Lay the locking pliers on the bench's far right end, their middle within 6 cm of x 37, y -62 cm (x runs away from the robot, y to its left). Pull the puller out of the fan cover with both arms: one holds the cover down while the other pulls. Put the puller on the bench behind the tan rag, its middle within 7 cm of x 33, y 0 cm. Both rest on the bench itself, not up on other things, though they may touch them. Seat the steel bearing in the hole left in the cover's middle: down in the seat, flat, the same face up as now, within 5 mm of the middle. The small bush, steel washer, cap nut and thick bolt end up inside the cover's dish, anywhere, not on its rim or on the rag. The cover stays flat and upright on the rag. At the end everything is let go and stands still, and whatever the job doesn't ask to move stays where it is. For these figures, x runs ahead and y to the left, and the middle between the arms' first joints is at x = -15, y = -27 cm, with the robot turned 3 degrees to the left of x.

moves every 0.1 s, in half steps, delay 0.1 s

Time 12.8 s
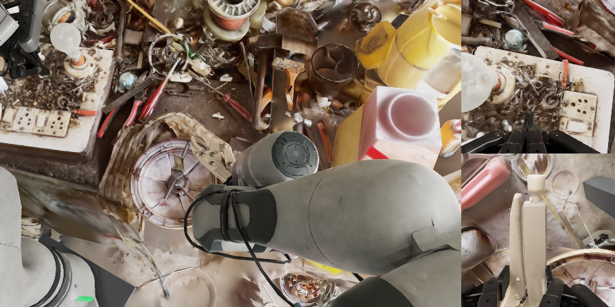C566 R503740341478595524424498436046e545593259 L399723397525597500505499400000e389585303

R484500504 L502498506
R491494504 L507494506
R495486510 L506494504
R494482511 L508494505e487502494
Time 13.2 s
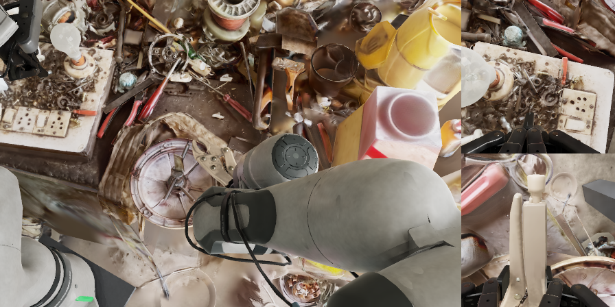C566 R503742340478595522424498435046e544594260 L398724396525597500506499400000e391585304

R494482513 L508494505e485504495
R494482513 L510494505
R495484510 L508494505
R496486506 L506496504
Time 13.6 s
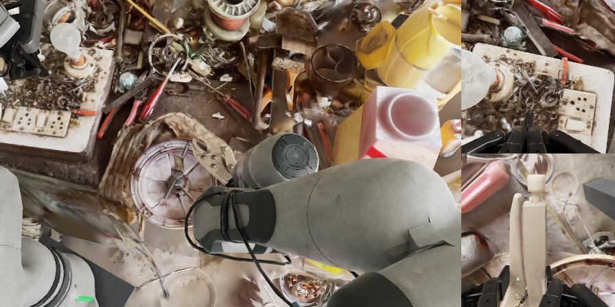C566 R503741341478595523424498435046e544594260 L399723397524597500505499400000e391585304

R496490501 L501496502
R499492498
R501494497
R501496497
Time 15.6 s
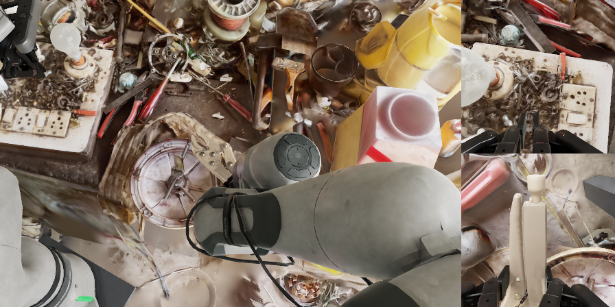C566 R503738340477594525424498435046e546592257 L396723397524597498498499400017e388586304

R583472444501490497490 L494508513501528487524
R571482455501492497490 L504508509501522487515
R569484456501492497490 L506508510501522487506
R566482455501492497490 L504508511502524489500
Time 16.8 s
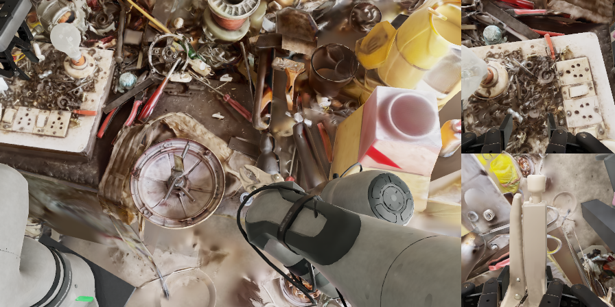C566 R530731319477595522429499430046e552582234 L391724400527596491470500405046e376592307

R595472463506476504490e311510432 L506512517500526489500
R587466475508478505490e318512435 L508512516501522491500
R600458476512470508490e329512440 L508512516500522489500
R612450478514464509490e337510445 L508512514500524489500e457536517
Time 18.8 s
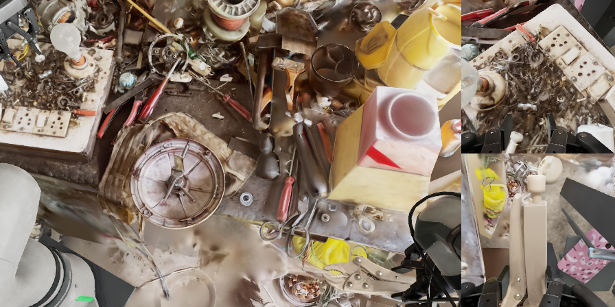C566 R578736286464593497485491402046e559581227 L388726408527594477428504431046e363606318

R623456523518464497490e508504516 L509514507500510494500
R605456532518472497490e504502509 L508512505500508494500
R610460541520472497490e532506500 L508510505500508494500e489518511
R617464547520466497490e558510490 L508510505500506496500
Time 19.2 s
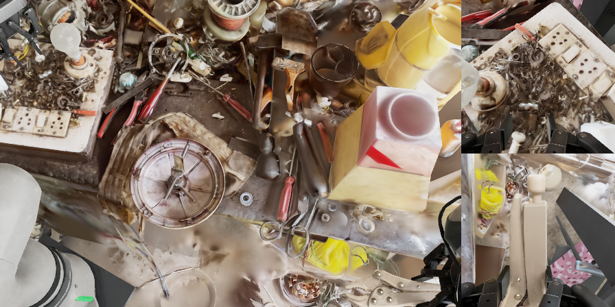C566 R588736282464593493498492400046e562582231 L388727409528593476426505433046e362608319

R626466550520462497490e580514480 L506508504
R634472564520462497490e611524470 L503504503
R637478578519462495490e637532455
R637482588521462494490e659540439
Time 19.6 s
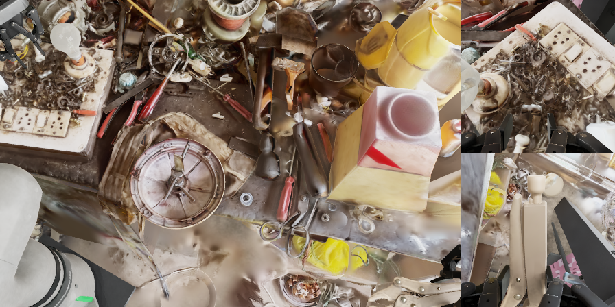C566 R600738282464593489514494401046e565585238 L389728409529592476425507435046e361609320

R612478585519472495490e654532417
R609480593520474497490e674536396
R609480599522472496490e691542379
R619480608525470497490e710548365
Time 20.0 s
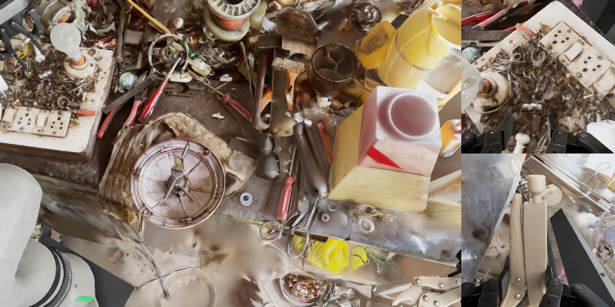C566 R610742286467593485528495404046e568590249 L389728410529592476425507435046e360610320

R602470598522478496490e703534344
R586462585522484496490e700524324
R570470591520488497490e713524313
R561476601522490496490e722528309
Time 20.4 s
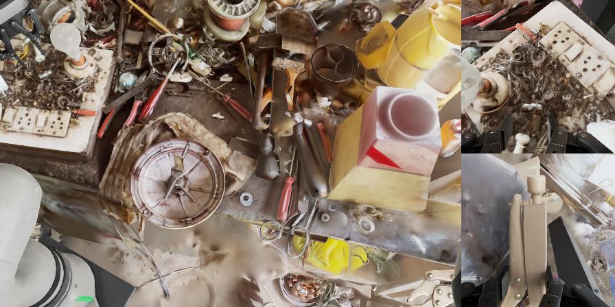C566 R618746291468593483537496407046e571597259 L389728410529592476425507435046e360610320

R559482608522492496490e728532309
R556486607521492494490e734534307
R553486604519490495490e738530301
R551476592519492495490e738522288
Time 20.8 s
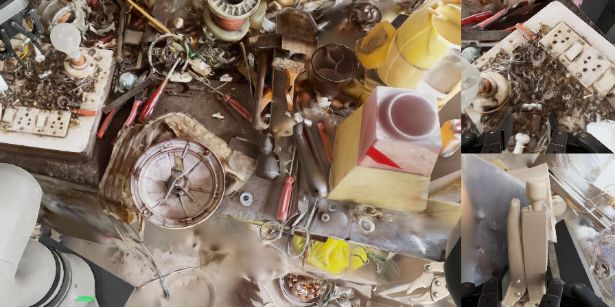C566 R620751297467593484539498408046e572601264 L389728410529593476425507435046e361610320

R551472581519494495490e738514279
R551476577521496492490e741512274
R551480577521498492490e742512273
R551482577520498490490e742512273
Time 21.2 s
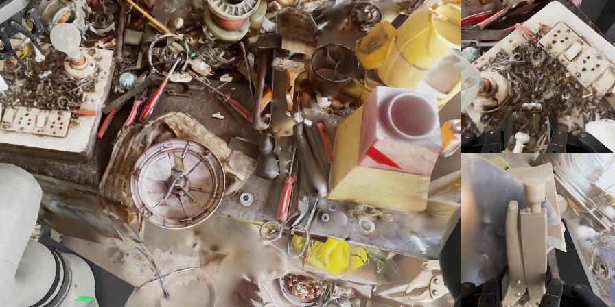C566 R620752298466592483541498409046e572603266 L389728410529593476424507435046e361609320

R551486577520498490490e744514272 L501502497
R551492577519498488490e747516274 L501502497
R551494577519500488490e747516274
R550496575519500488490e747518274
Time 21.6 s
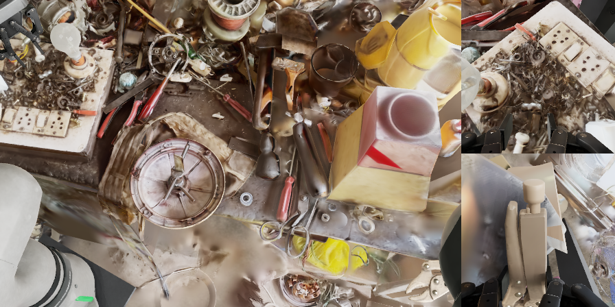C566 R620752298465592483542499409046e572604266 L389728410529593476424506435046e361609320

R550498575519500488490e748518275
R550498575519500488490e750518275
R550498575519500488490e750518275
R550498575519500488490e750518275
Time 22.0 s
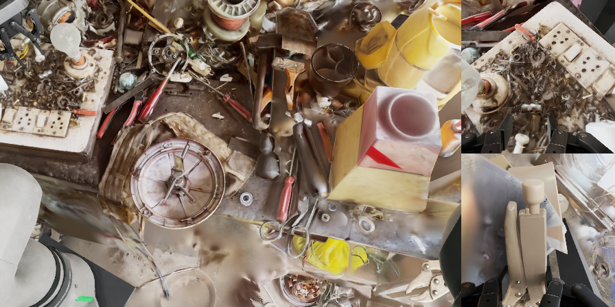C566 R620752298465592483542500409046e573604267 L389728409529593476424506435046e361609320

R550498575518500486490e747518274
R550498575518500486490e747518274
R550498575518500486490e747518274
R550498575518500486490e747518274
R550498575518500486490e747518274
R550496575518500486490e747516274
R550496575518498486490e747516274
R550496575518498486490e747516274
R550496575518498486490e747516274
R550496575518500486490e747516274
R550496575518500486490e747516274
R500500500500500500490 L500500500
hold
R501490502
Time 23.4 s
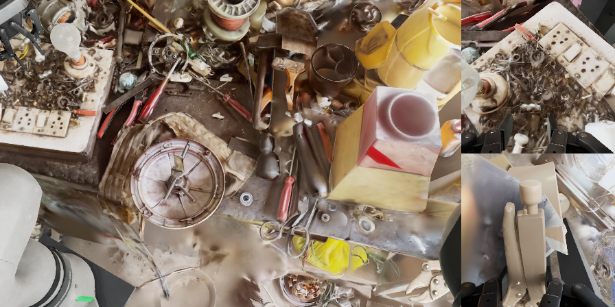C566 R620752298464592484541500409046e573604267 L389728409529593476424506435046e361609319

R507490506
R510488509
R510478509
R509464507 L508520499
R510450505 L516538498502498499500
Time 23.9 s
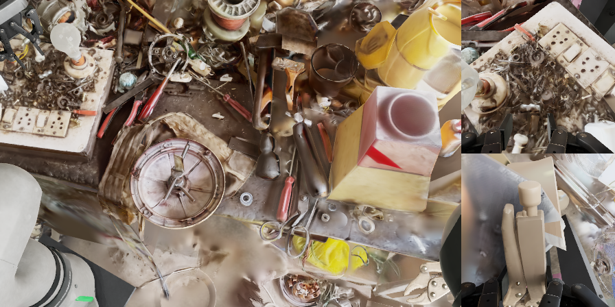C566 R619752297462591482541499409046e573604267 L389728409529593476425506435046e361609319

R500500500500500500490 L500500500500500500500
R500500500500500500490 L500500500
R507510506 L495494504
R511520511 L498494505
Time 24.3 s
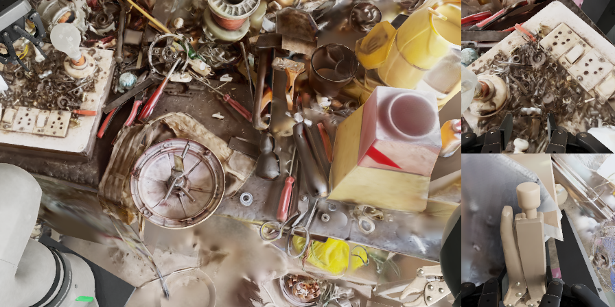C566 R617752295460590481540498408046e573604267 L390730408529593476425507434046e361609319

R511520511 L498496505
R511520511 L500496504
R511520511 L500496504
R511514511 L500496504
R510508509 L500496504
R510496509 L499496503
R507486508e466504517 L499498503
R510470509e455500517
R515456516505496496490
R500500500500500500490
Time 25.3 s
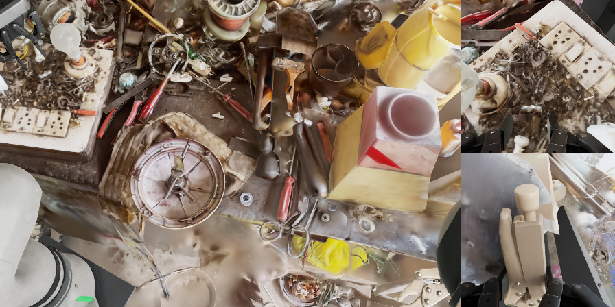C566 R615752293458588479538496408046e572604267 L389729409529593476425506434046e361609319

R500500500500500500490
R504510505
R518500523507496495490
R533480545512498491490 L503502503
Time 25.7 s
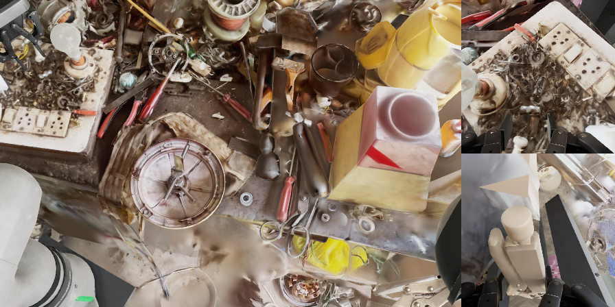C566 R610756286454585474537491407046e573606269 L389729409528593476425506434046e361609319

R542464559518498491490
R545454566520498490490
R546450570522498489490
R545450571522498489490
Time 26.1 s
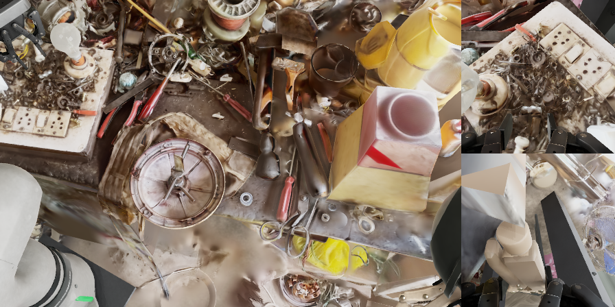C566 R609759284454584472537489408046e573608271 L390729409529593476425506435046e361609320

R542452565520498490490
R543456561518500491490
R531462546515500494490
R513472527510500498490
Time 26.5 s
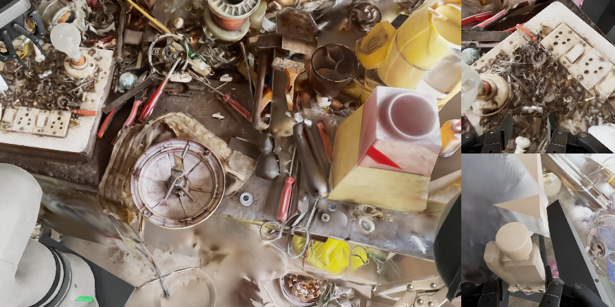C566 R613756290457587475537492408046e573607269 L390729409529593476425507435046e360610320

R508480525508500499490
R505482524508498499490
R503484525508498499490
R503486525506500500490
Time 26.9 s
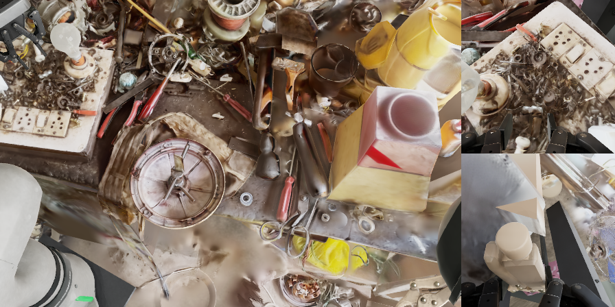C566 R614755290457587476537493407046e573606268 L390729409529593476425507435046e360610320

R503486525506500500490
R503486525506500500490
R500472522506500500490
R498460518506500500490
R497440514506504500490e464472484
R495424510505508502490e454466481
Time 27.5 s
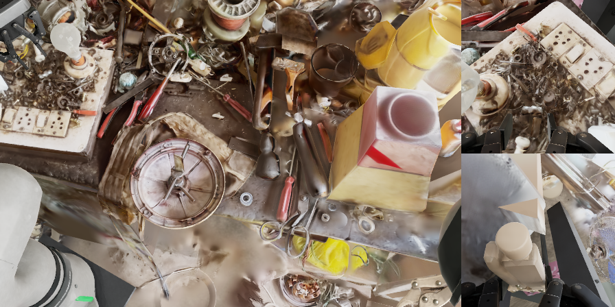C566 R615753291458588478537494407046e572605268 L390729409529592476425507435046e360610320

R489414504503516507490
R484416498503524514490
R492426501503534518490e483486489
R501432504502542521490e491500504
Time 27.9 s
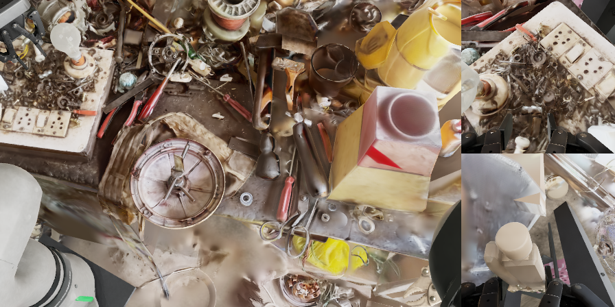C566 R617742294455588485529498404046e569600265 L390729409529592476425507435046e360610320

R515448516502544521490
R523464527499544520490
R529484536497544520490e515554554
R535500540495546521490e520570567
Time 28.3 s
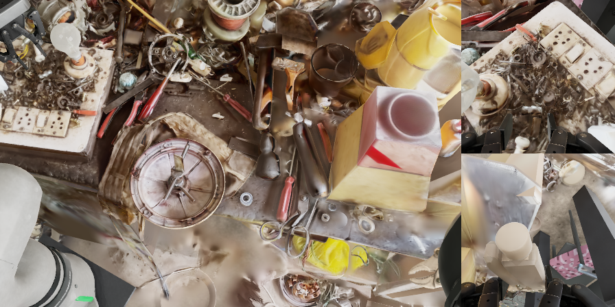C566 R619732297445584501506506400046e570600263 L390729409529592476425507435046e360610320

R541518540493544522490
R543532539491542521490
R538540537493538520490e528594573
R530540533495534519490e522592569
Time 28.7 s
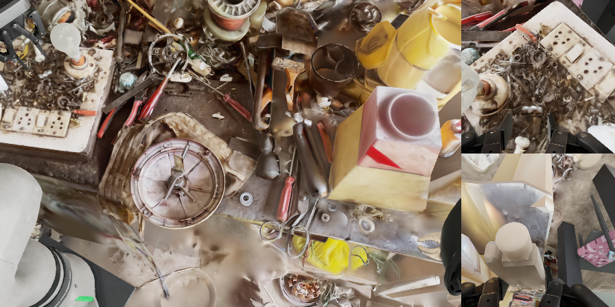C566 R626731304440578517482508402046e573606269 L390729409529592476425507435046e360610320

R521534522493524516490
R515534518492516512490
R510528515492512512490e499572552
R508522514494510511490e495572549
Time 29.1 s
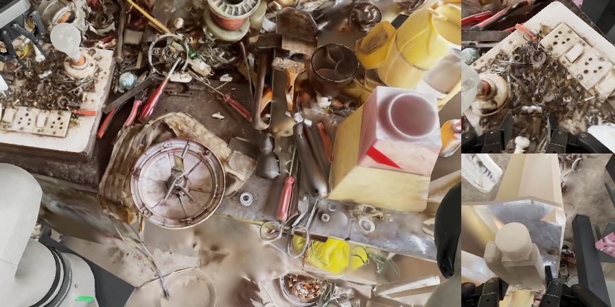C566 R629736308439575526469507405046e576615275 L390729409529593476425507435046e360610320

R508520510493508509490
R505524507491504505490
R500522506491502505490e484566543
R498520507491500505490e481568544
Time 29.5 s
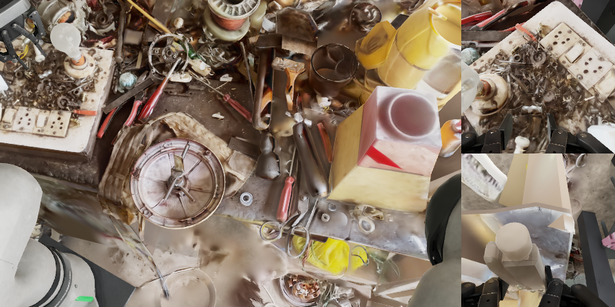C566 R631738311438573529465507407046e576621279 L390729409529593476425507435046e361610320

R500518504491500504490
R500518504493498503490
R497514503494500502490
R497508503
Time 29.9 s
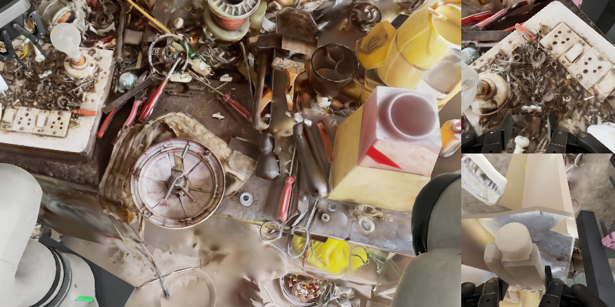C566 R631740312437573527465505406046e574626283 L390729409529593476425506435046e361609320

R496502501e491526516
hold
hold
R498504501
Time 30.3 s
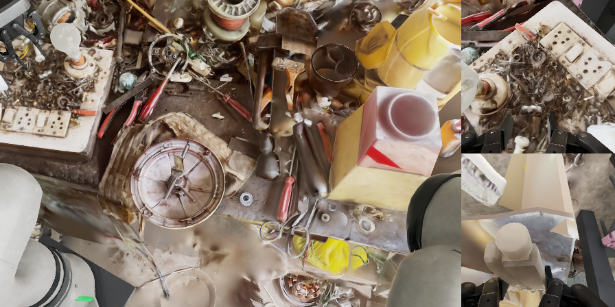C566 R631740312437573527465504407046e574628284 L390729409529593476425506435046e361609320

R498504501
hold
hold
hold
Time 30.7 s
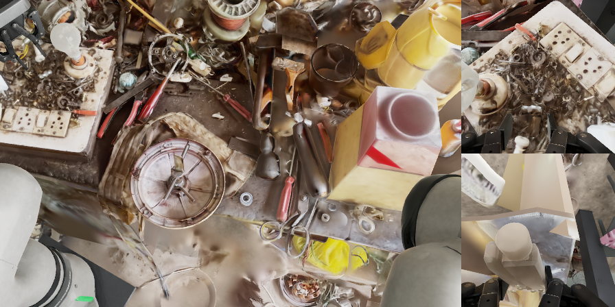C566 R631741312436573526465503406046e573630285 L390729409529593476425506435046e361609320

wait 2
R501508497501500502490
R502520493502500506490
R501530491503500507490
R501538491504500509490e520560514
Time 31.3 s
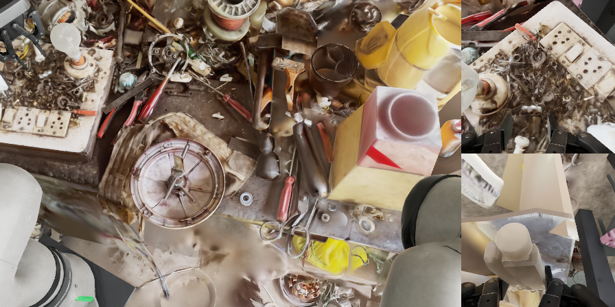C566 R631741312436572526464502407046e573631285 L390729409529593476425506435046e361609320

R502534493504498509490e514562518
R503536490503496507490
R504536488503494507490
R504526488502494506490
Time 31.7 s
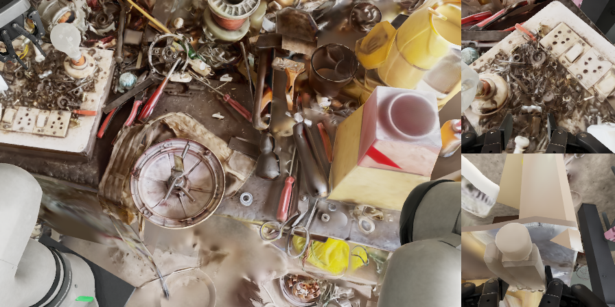C566 R631745312434569529462502408046e575638287 L390729409529593476425506435046e361609320

R504520488503494503490e506552510
R505518490505494502490e501552513
R504518488504494500490
R501524485502492499490
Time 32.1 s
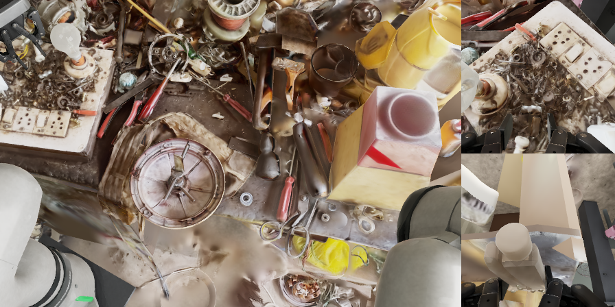C566 R631747313432567530461502408046e576643288 L390729409529593476425506435046e361609320

R498522484499492498490
R499518485501494497490e489540511
R499512485e487540511
R500512483
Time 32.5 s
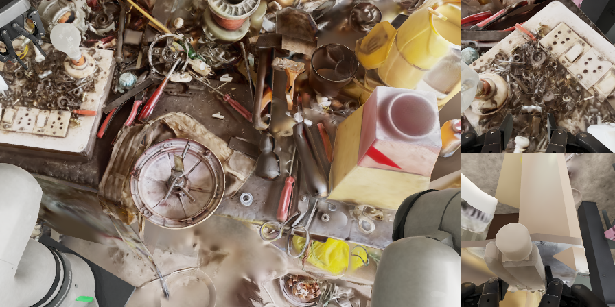C566 R631749313432567529462502408046e575647289 L390729409529593476425506435046e361609320

R499514481499494498490
R499510481
R500506483
R501504485
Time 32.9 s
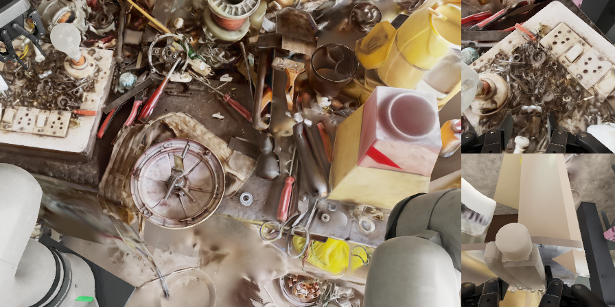C566 R631750313432567528463501407046e574651290 L390729409529593476425506435046e361609320

R501504487
R500502489
R499502492
R498500494
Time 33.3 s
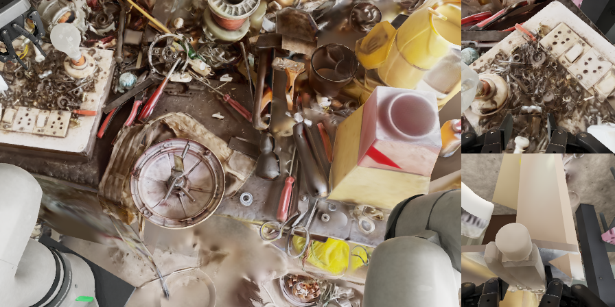C566 R631751311432568528464502407046e574652290 L390729409529593476424506435046e361609320

R499498496
hold
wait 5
R500498500500500500518
R498498501500500500518
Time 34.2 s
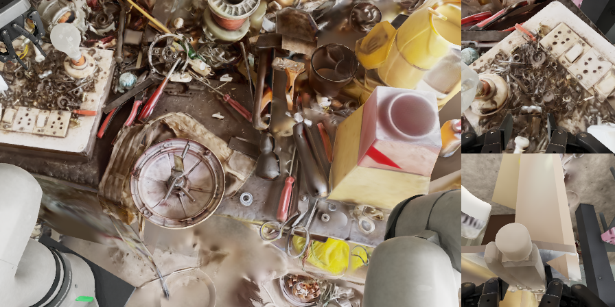C566 R631751311431567528464502407046e574652290 L390729409529593476424506435046e361609320

R498498501500500500518
R500502500500500500511e495514504
R500506500e495516504
R500510500
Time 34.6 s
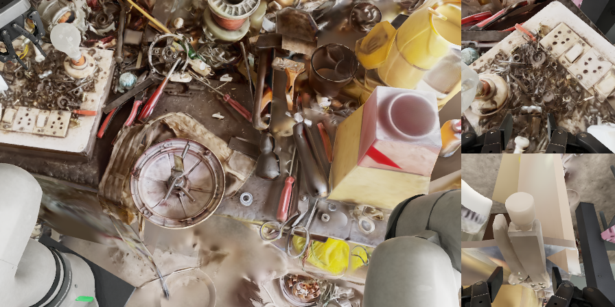C566 R631749311431567528464502407064e574651290 L390729409529593476424506435046e361609320

R502514499
R502514499
R502514499
R502512499
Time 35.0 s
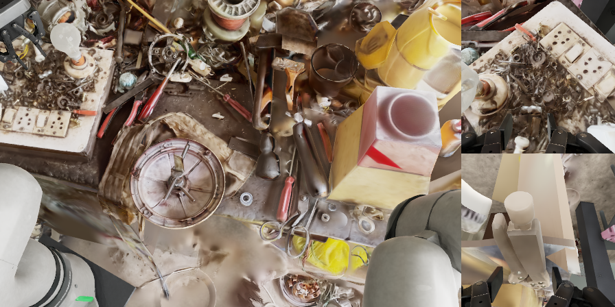C566 R631750311431566528464502407064e574652290 L390729409529593476424506435046e361609320

R500508500
hold
hold
hold
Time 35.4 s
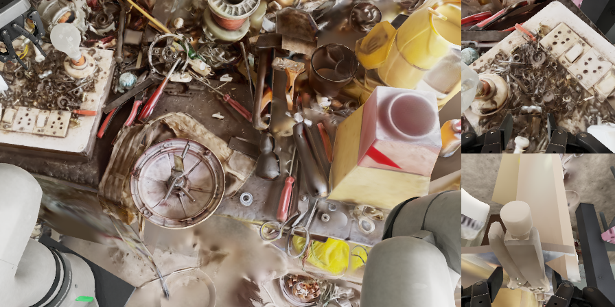C566 R631751311431567528464502407064e574654291 L390729409529593476424506435046e361609320

R501496502
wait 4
R504484499 L504514499502498499500
R507468497 L509530496502496499500
R513440490 L511538496
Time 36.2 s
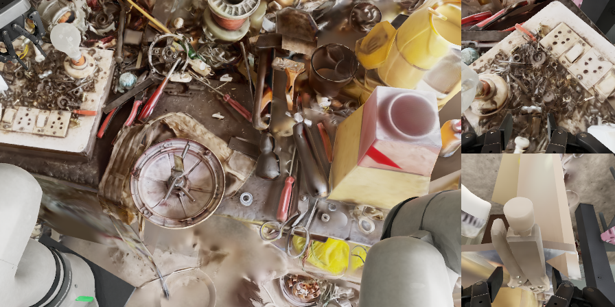C566 R631750311431567528465502407064e573654291 L390730409529593476425507435046e361609320

R516418487 L513542495
R511430489e497476499 L511532500
R491428478497506497500e468466506 L510526503
R472430466493512492500 L507522506
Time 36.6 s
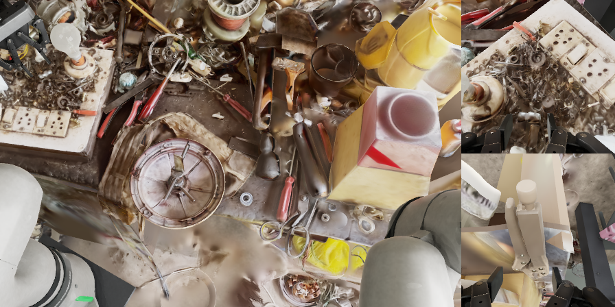C566 R634741309432568528464503407064e573652291 L391734407530592476425507434046e360610320

R457430456489516489500 L505520507
R431442456489518487500 L505520507
R413454459489522487500 L507520506
R402470458486526486500 L507520508
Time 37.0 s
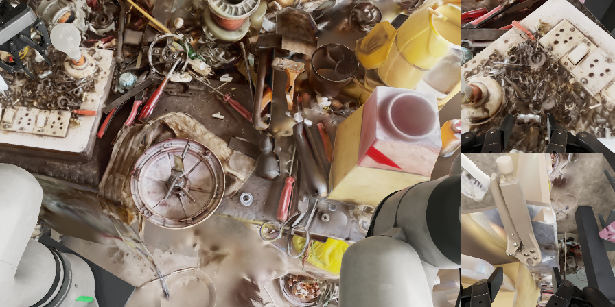C566 R630732304438573529460502408064e563648293 L391735407530592476425507434046e360610320

R397482456485528484467 L507520508
R397490454483528483467 L507520508
R399492455483530485471 L507518506
R399496462485530482481 L505518507
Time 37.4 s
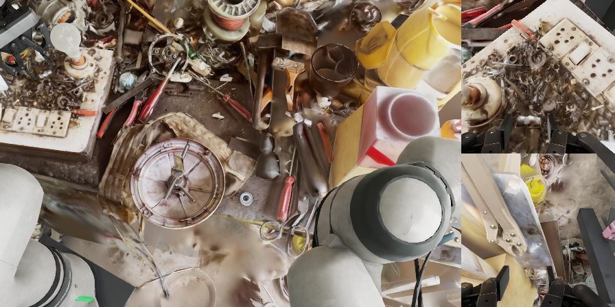C566 R616728300447579530451500413045e541645293 L392737406530592476425507434046e360611321

R400500468485532482491 L505518507
R403502476486532482500 L505518507
R404508486485532482500 L505516509
R407512493485532482500e328496399 L505516509
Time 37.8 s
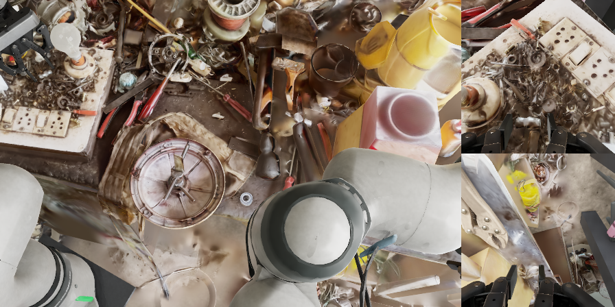C566 R601726298457585530442499419030e517644286 L392737406530592476425507434046e360611321

R418516498484530481500e342502392 L505516509
R443516492485524484500 L505514509
R456516491486522486500 L505514509
R470516490487522490500 L505514509
